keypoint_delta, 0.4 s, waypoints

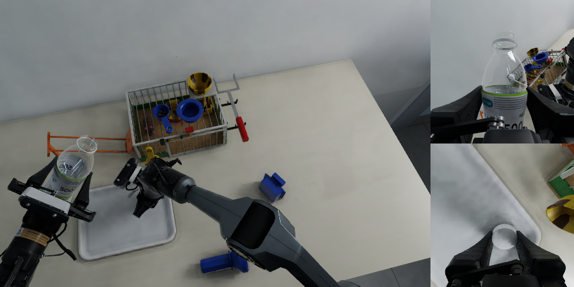R -180 843 289, -23 96 14, 47 -2 88, 38. L -301 594 252, 22 12 97, 80 54 -25, 69. Camera 864, 0 88 47, 100 0 0

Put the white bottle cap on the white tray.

R502503499490500489503499514 L500500500488492504512507496
